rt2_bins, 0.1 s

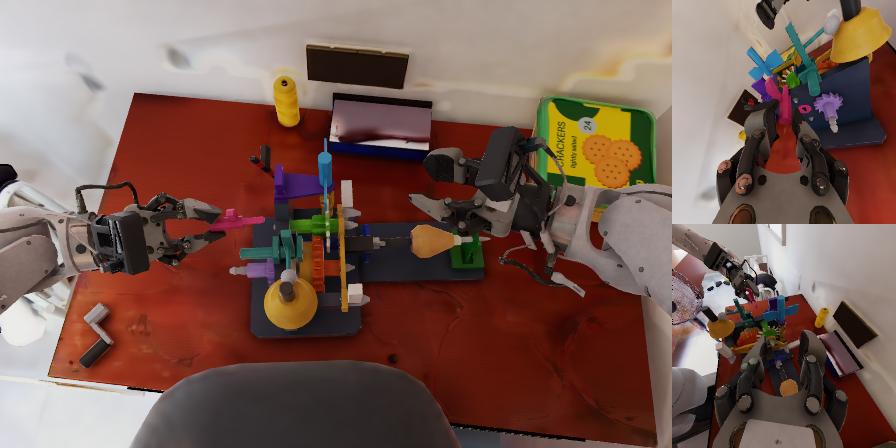R 440 -130 301, 38 90 -21, 92 -39 1, 44. L 419 138 214, 19 -98 -10, -81 -10 -58, 16. Camera 167 -24 852, 37 0 -93, 0 -100 0

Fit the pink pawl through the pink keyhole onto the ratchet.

0 132 123 128 127 129 119 149 130 130 117 128 134 125 255
